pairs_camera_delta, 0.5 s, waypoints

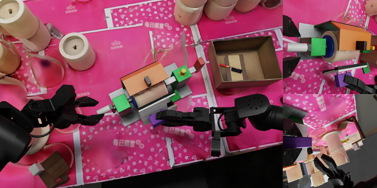R 68 89 852, -97 -1 24, -19 -59 -79, 24. L -158 58 832, 57 -1 82, 45 84 -30, 45. Camera 1021, 0 -25 -97

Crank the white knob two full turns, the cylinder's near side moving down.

R: position x=+0 y=+0 z=+0 rotation rx=-0.1 ry=+0.0 rz=-0.1 grip=-24 | L: position x=-9 y=+5 z=+4 rotation rx=-1.1 ry=-0.9 rz=+0.8 grip=-1
